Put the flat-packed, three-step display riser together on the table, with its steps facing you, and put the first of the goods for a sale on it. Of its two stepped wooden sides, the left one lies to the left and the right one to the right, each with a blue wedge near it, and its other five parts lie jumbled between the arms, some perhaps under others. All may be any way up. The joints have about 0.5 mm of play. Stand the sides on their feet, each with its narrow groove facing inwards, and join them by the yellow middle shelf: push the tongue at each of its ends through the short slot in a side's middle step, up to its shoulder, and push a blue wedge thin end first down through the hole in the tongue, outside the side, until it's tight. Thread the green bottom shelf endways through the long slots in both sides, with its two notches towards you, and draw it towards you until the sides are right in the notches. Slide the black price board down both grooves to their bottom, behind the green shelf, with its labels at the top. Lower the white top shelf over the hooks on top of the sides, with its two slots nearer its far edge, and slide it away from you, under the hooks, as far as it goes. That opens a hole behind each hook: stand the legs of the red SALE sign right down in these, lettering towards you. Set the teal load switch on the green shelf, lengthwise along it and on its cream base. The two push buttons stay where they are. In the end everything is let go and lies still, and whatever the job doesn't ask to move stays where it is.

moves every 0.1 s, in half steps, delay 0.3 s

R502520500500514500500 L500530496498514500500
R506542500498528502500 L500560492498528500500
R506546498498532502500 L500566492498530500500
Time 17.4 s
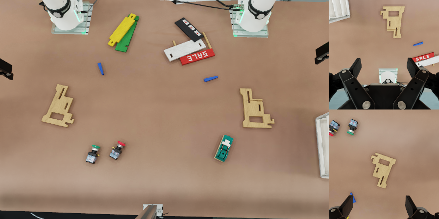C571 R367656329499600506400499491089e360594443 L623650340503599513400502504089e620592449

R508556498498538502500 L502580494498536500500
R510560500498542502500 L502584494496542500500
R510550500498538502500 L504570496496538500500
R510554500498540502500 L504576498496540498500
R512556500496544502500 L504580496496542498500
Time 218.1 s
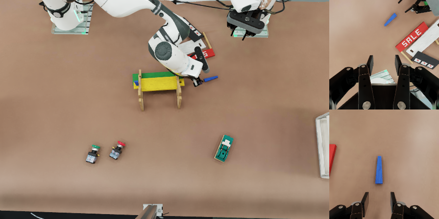C571 R541748379551585514529499404041e419641427 L572690396500600500410500544046e634594496

R508500508
R504502502
hold
hold
hold
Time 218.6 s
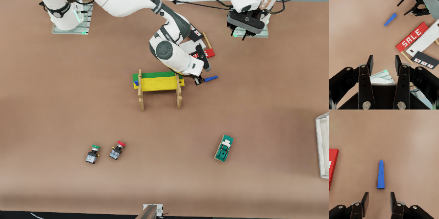C571 R543747381552584515530499404041e419641427 L572690396500600500410500544046e634594496

hold
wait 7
R510516504
R520530508
R528542508
R526538506
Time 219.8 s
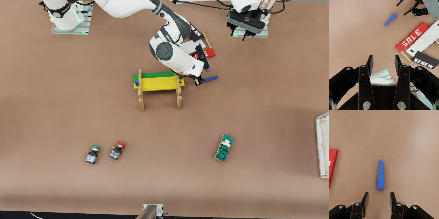C571 R544748381552584516530500404041e419642427 L572690396500600500410500544046e634594496

R526538504
R524532500
R524526500
R520522498
R518520500
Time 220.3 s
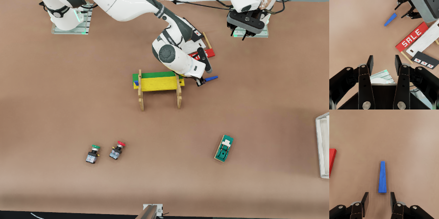C571 R546753383552584517530501405041e421647427 L572690396500600500410500544046e634594496

R516520500
R514518500
R514518498
R512518498
R510516498
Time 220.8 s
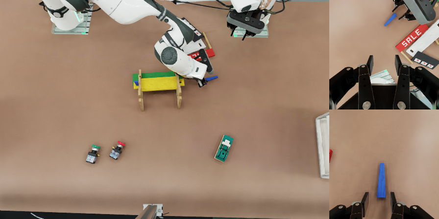C571 R549756383553583517530501405041e422651427 L572690396500600500410500544046e634594496

R508516498
R506512498
R504510498
R504508498
R502508498
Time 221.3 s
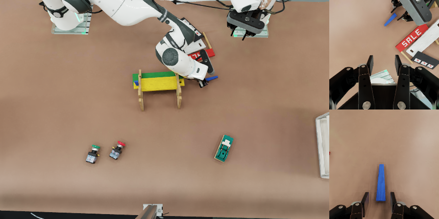C571 R550758383553583518530501405041e423654427 L572690396500600500410500544046e634594496

R502508498
R500506496
R500504494
R498502494
R498500496
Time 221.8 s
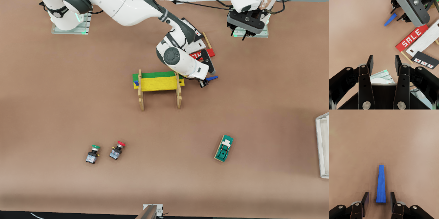C571 R551759384552583517530501404041e424655427 L572690396500600500410500544046e634594496

hold
hold
hold
hold
R498500502502498500460
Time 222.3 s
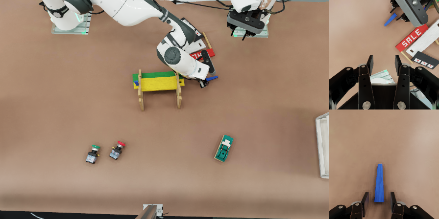C571 R551759383552584516529500404041e424655428 L572690396500600500410500544046e634594496

R498500502502498500460
R500500500502498500461
R500498498500500500479
R500500498500500500483
R500500498500500500483
R500500498500500500483
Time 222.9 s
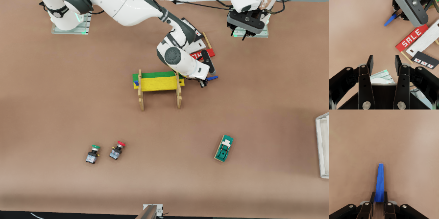C571 R551759383551584516530500405017e424655428 L572690396500600500410500544046e634594496

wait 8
R498460500498498500490
R496420500496496500490
R486410498484488504490
R472410498474480508490
R456428498464476514490
R446446501458472516490
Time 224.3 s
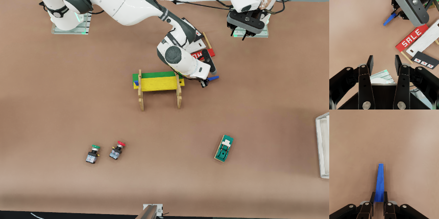C571 R552755382552584515531498405017e424654428 L572690396500600500410500544046e634594496

R442456503456470518490
R442456503454468516490
R442456499454466516490
R442454497454466518490
R440452495456464520490
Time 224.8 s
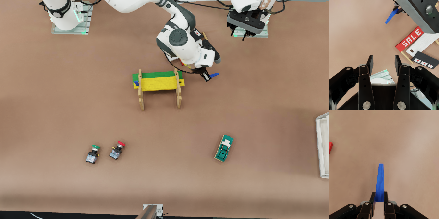C571 R549743379544590503545481413017e423643432 L572690396500600500410500544046e634594496

R440450495456464520490
R442448497458464520490
R442448497458464520490
R442448497460464522490
R442448497462464524490
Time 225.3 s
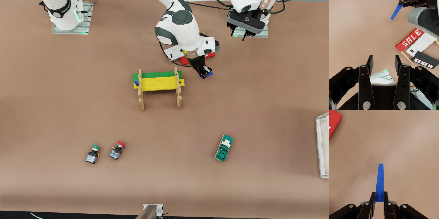C571 R543737376534593485564466431017e422635438 L572690396500600500410500544046e634594496

R440448497464464526490
R440450497464464530490
R438450499466464532490
R438450499466464532490
R438450501468466534490
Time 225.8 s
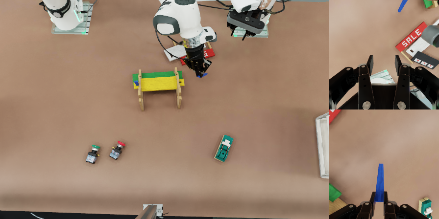C571 R538729373526591467581461455017e422628445 L572690396500600500410500544046e634594496

R438450501470466534490
R438450501472466536490
R438450501472468538490
R440454501474470538490e480458544
R442456503476470538490
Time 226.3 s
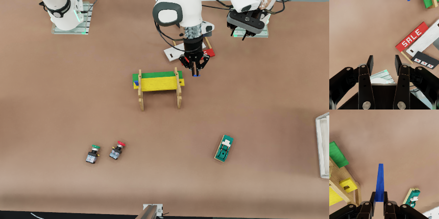C571 R532721370516586451594471480017e421623451 L572690396500600500410500544046e634594496

R446460505480472536490
R446464507482474534490
R450470506486478530490
R452476506490480526490
R456498506496486518490
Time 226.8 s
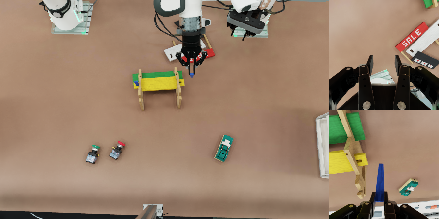C571 R527714367508578438599489498017e420620456 L572690396500600500410500544046e634594496

R458514508500490512490
R462518510502492508490
R466522510504494506490
R472520510504494504490
R478518510504494502490
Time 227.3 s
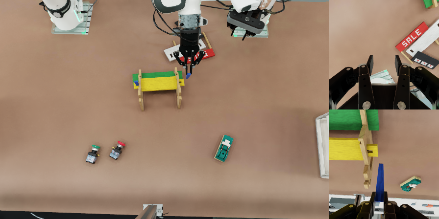C571 R523712366503573432600502506017e420619458 L572690396500600500410500544046e634594496

R480518510504494502490
R482520508504494500490
R482520508504494500490
R482520506
R484518506
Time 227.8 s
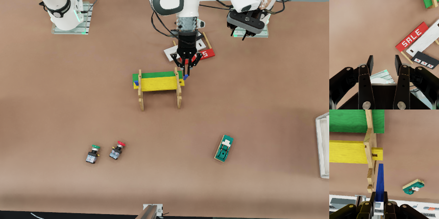C571 R520715366502573432600504507017e420619458 L572690396500600500410500544046e634594496

R484516506
R486514506
R486514506
R488512506
R488510508
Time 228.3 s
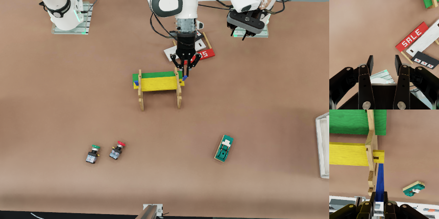C571 R520717365502573432600504508017e420619458 L572690396500600500410500544046e634594496

R488510508
R488508508
R488508508
R488506506
R488502508
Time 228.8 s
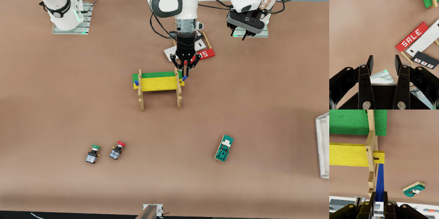C571 R520717365502573432600504508017e420619458 L572690396500600500410500544046e634594496

R492498508
R494494508
R496492506
R496492504
R496496502
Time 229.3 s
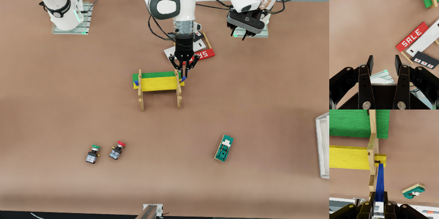C571 R518719366504574433599504510017e420619459 L572690396500600500410500544046e634594496

hold
hold
hold
hold
hold
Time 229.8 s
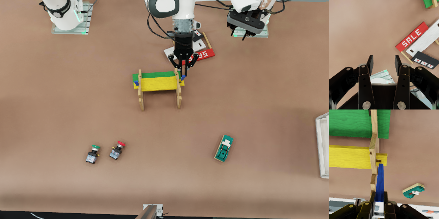C571 R518718366504574433599503510017e419618459 L572690396500600500410500544046e634594496

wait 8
R500506498500502502490
R496508498
R496510496
R496512496498502504490
R496512496
R496512496
R498508496
R500504496
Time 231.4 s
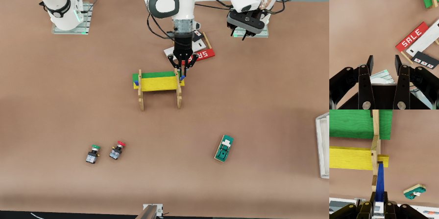C571 R517718366503574433599504509017e419618459 L572690396500600500410500544046e634594496

R500502496
hold
hold
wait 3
R504498496
R504498496
